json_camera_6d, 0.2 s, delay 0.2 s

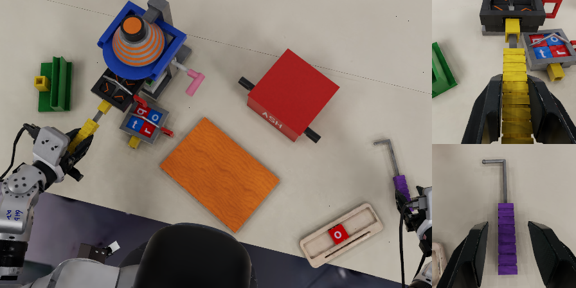R 378 95 878, -13 -61 78, 99 -16 3, 39. L -254 -16 866, 47 -62 63, 84 53 -11, 20. Camera 911, 0 -23 -97
{"right": {"position": [0.378, 0.095, 0.878], "rotation": [-0.104, -0.773, -0.626, 0.986, -0.161, 0.034], "gripper": 0.039}, "left": {"position": [-0.254, -0.016, 0.866], "rotation": [0.262, -0.581, -0.771, 0.841, 0.530, -0.113], "gripper": 0.020}}

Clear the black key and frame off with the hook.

{"right": {"position": [0.378, 0.095, 0.878], "rotation": [-0.105, -0.773, -0.626, 0.986, -0.161, 0.035], "gripper": 0.040}, "left": {"position": [-0.272, 0.017, 0.847], "rotation": [0.259, -0.573, -0.777, 0.833, 0.540, -0.121], "gripper": 0.006}}
